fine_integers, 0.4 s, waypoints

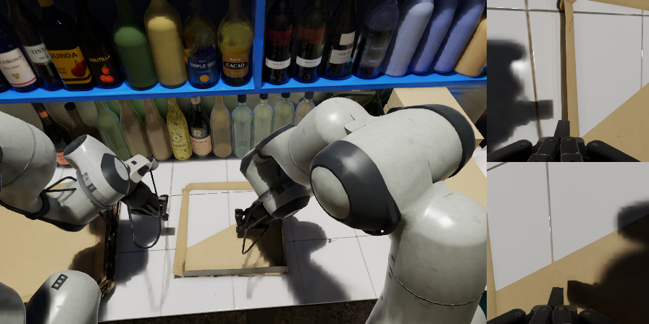R 389 -18 32, 0 55 -83, 1 -83 -55, 0. L 405 208 89, 0 -43 -91, 0 -91 43, 0. Camera -110 -21 962, 64 -1 -77, -2 -100 0
38945,-1830,3193,-25588,-78,4,0,40460,20760,8878,27026,44,-38,46

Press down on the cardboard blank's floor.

38639,-1977,3229,-25604,-41,48,20,40639,20461,8970,26900,46,-26,0
